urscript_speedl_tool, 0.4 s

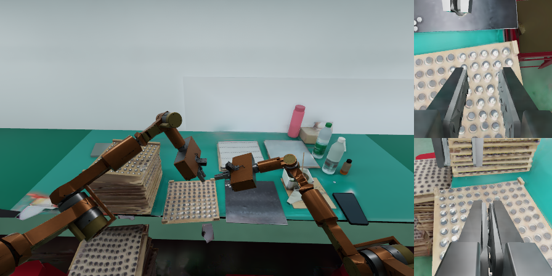R 46 566 592, -89 43 14, 16 0 99, 0. L -16 556 582, 47 88 -5, -9 -1 -100, 16. Base. Camera 742, 0 54 84, 100 0 0

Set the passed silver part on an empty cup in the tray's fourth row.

speedl(in_tool([0.082, -0.035, 0.001, 0.18, 0.00, -0.12]), a=5) # right
rq_move(255) # right
speedl(in_tool([0.000, 0.000, 0.000, 0.00, 0.00, 0.00]), a=5) # left
rq_move(208) # left
set_base([0.000, 0.000, 0.000])
